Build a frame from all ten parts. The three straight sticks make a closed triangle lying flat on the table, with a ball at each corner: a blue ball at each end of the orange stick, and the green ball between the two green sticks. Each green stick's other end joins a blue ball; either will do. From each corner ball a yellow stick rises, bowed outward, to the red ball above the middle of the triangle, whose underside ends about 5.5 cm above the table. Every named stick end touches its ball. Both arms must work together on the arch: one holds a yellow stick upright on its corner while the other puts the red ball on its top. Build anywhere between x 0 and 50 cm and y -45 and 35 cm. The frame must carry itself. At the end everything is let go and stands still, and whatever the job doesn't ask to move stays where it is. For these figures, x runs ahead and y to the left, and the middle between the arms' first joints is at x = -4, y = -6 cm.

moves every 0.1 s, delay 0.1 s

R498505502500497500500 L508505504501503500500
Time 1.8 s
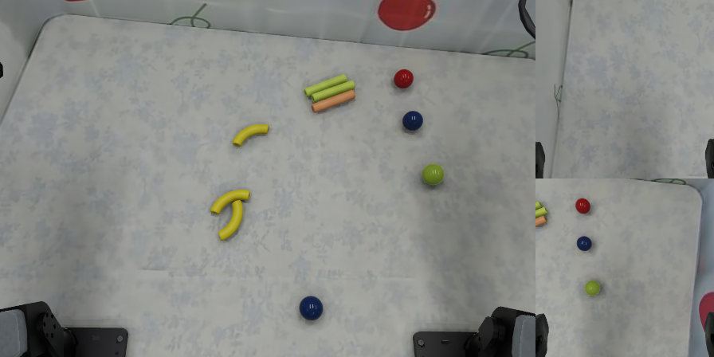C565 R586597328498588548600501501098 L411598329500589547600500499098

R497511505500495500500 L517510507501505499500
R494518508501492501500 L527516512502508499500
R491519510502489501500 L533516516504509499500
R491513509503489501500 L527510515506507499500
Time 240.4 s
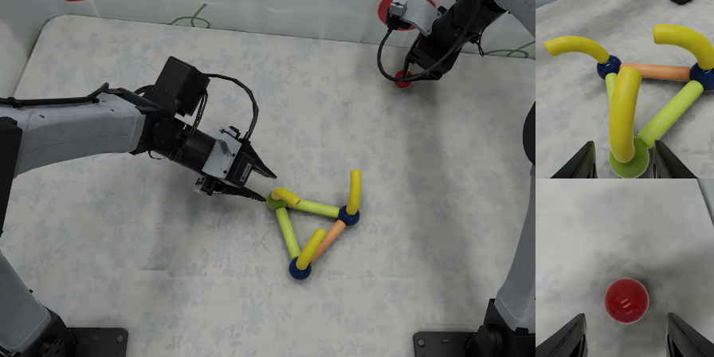C565 R561659377474596514550501586050 L499654317585545472459521411036

R499520501 L507502500505498500500
R498520500 L506501502504497500500
R498520500 L506502501504498500500
R498519501 L505502500503498501500
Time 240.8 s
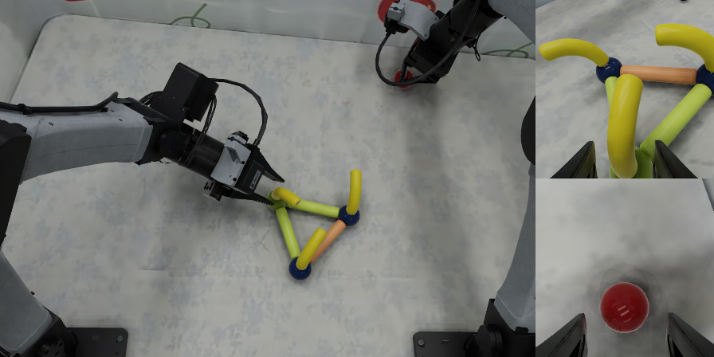C565 R561662377474596514550501586050 L502655316585545473459525412036

R497519501 L505504499
R497519500 L504505500
R497516499 L503505499
R498514499 L500505500
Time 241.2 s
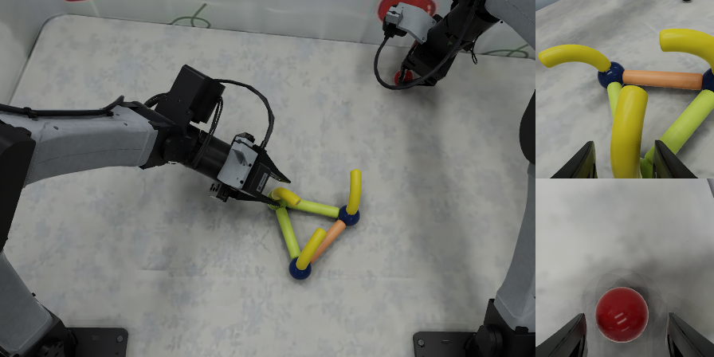C565 R561664378474596514550501586050 L504655316585546474459526412036

R498512500 L499505500
R498512499 L498505500
R497512499 L498505500
R497512499 L498505500
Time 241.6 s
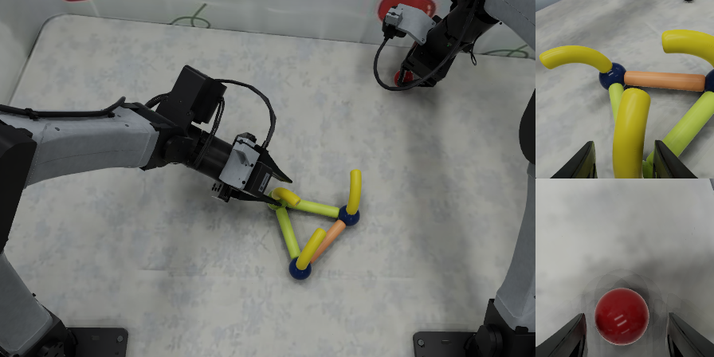C565 R561665378474596514550501586050 L504655316585546474459526412036

R498511499 L498503500
R499507499
R500502500
hold
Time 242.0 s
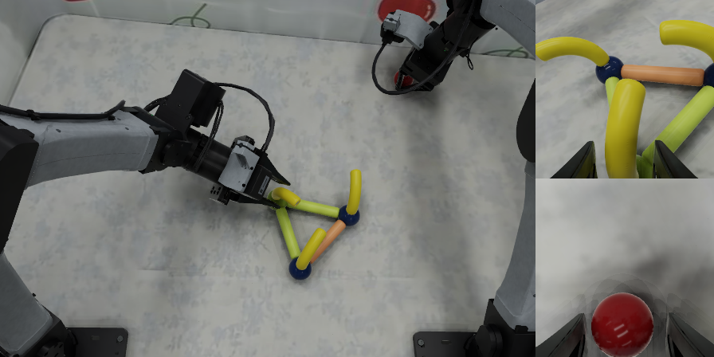C565 R561668378474596513550502586050 L504657316585547475460525412036

L501498500
hold
hold
hold
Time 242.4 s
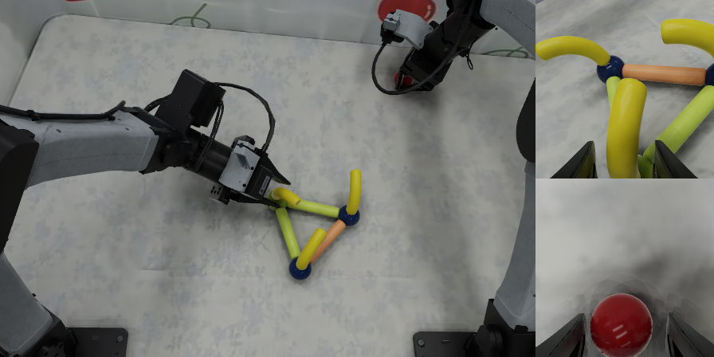C565 R561668378474596513551502586050 L504657316585547476460525412036

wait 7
R500499500500500500473 L499500499499500500471
R500499500500500500473 L497501497497500501471
R500489500501500500485 L499496500499499501486
R500479501501500500490 L500490503500499500492
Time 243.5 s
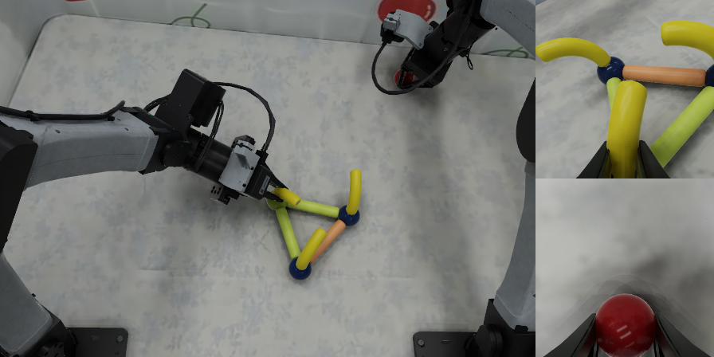C565 R561668378474596513551502586034 L504656316585547476460526412016

R497470496497504502490 L500490503501498500492
R494462492493508504490 L500493503501498501492
R488461480491511506490 L500496503501497502490
R482466467488512507490 L500499502500497502490
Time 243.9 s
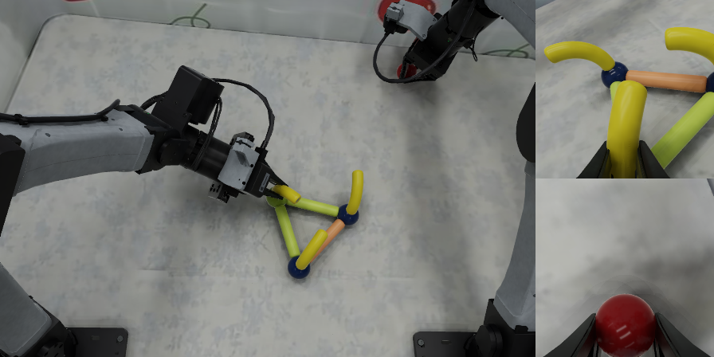C565 R561661377473596511556507583034 L504654316585548478462526411016

R479469460487511507490 L500500501500497502490
R476468458489510507490 L500500501500497502490
R476468458491510507490
R477471457492510506490 L501500502501498501490
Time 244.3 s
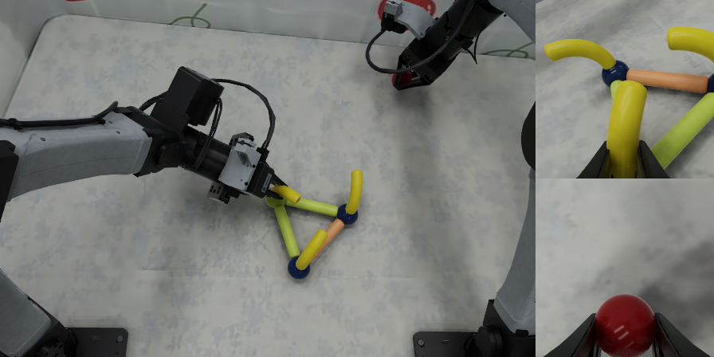C565 R555656367469595502562519576034 L504654316584549479463525411016

R476473458493509506490 L500500502502498501490
R476475459493509506490 L500500502502498501490
R475477459493509506490 L500499502502498501490
R476478459493509506490 L501499501
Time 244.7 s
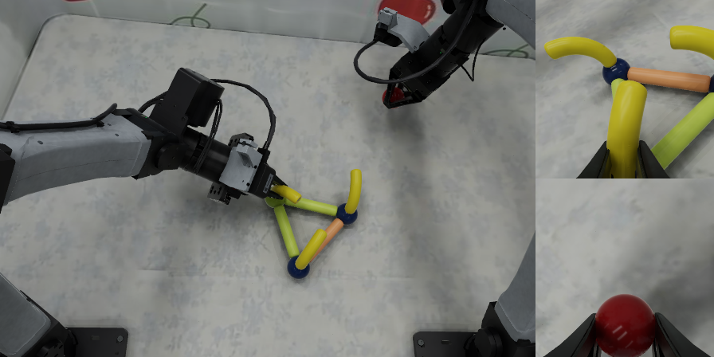C565 R548651352465593496568529568034 L504654316584551482465526410016

R475479459494509506490 L500499499
R476480460494508506490 L500499498
R475481461495508506490
R475482463495509506490 L501500499501500500490
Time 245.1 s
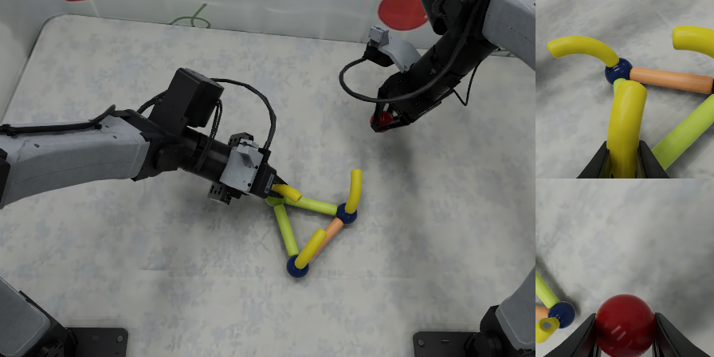C565 R541647339461591490571537560034 L504654316584551483465526410016

R475484463495509506490
R474485464495510506490 L501501499
R474486464495510506490 L500502499
R474487464495510506490 L500503499
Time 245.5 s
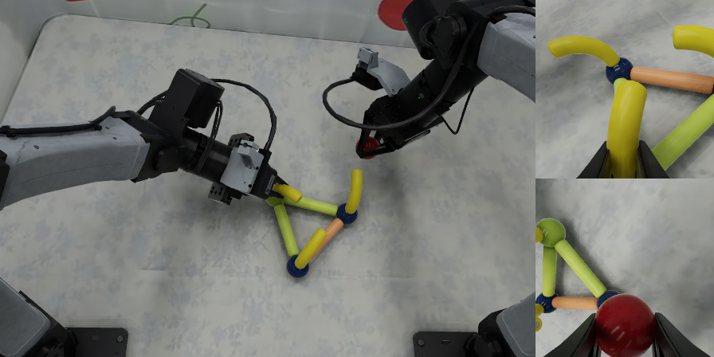C565 R534645327458590487574543552034 L504654316584551483466527410016

R474489465494511507490 L500504499
R473491465493511507490 L500505498
R473492467492512508490 L499506498499500500490
R480492479495509507490 L499506498
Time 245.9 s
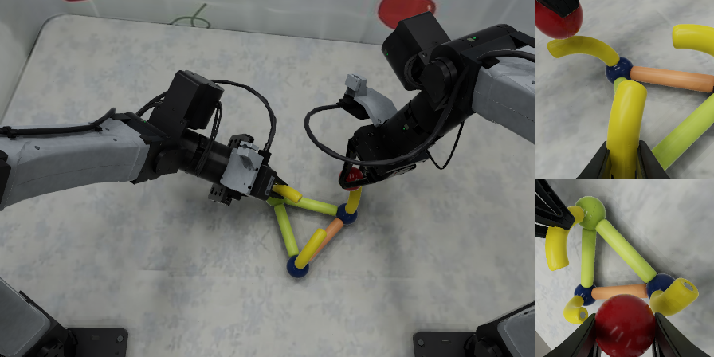C565 R527644314453587483576549542034 L504654316584551484466528410016

R481496484495511507490 L500505499
R481498487495511507490 L500504499
R480501484494511508490 L500504499
R484498489495509507490 L500504499
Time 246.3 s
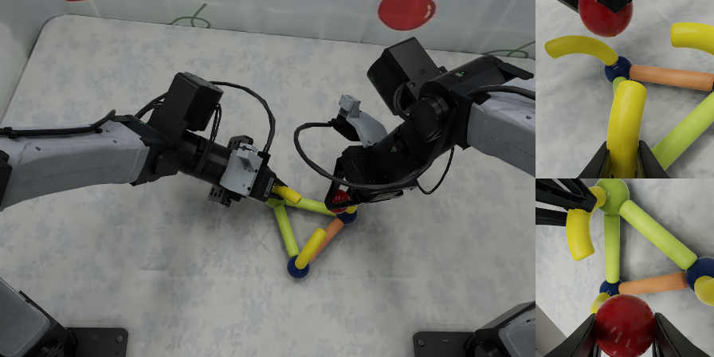C565 R522646306449583480578555530034 L504655316584551484466528410016

R485498497498506507490 L500504499
R486499501501504506490 L500504499
R487501501502502505490 L500503499
R489502500502502504490 L500503499
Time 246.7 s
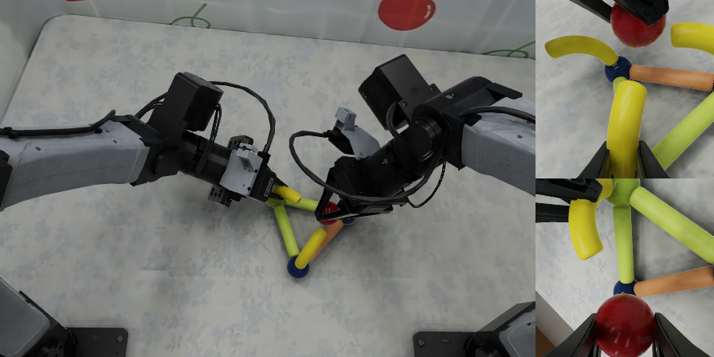C565 R519648304445581479578559521034 L504655316584551484466528410016

R489500502502501504490 L500503499
R490501502502501504490 L500503499
R490502502502501503490 L500503499
R492503501501500503490 L500502499
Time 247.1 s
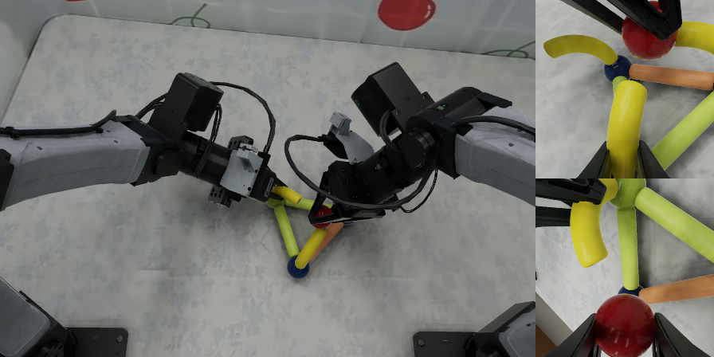C565 R516649303443580480578560520034 L504655316584551484466528410016

R494501501
R495500502
R496500501
R497500501
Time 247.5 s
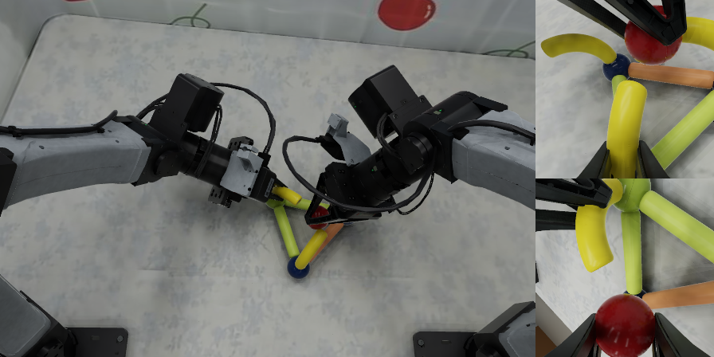C565 R515650303442579481577561520034 L504656316584551484466527410016

R497500500
R497500500
hold
hold
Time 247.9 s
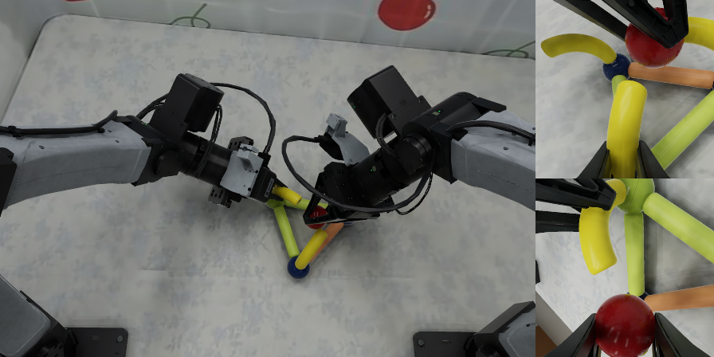C565 R515650303442579481576562520034 L504656316584551484466527410016

hold
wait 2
R500501503
R500503505
R500503507
